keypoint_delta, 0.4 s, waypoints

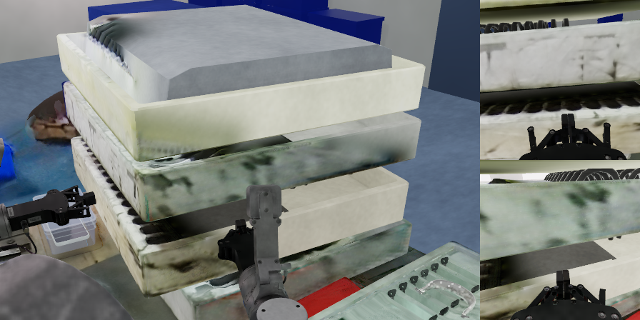R 4 455 737, -18 -1 98, 98 -1 18, 0. L -263 459 836, 88 -4 46, 46 1 -89, 0. Camera 703, 0 42 91, 100 -1 0

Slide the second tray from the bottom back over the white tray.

R490543502499503500499503500 L527546468498498504498499504
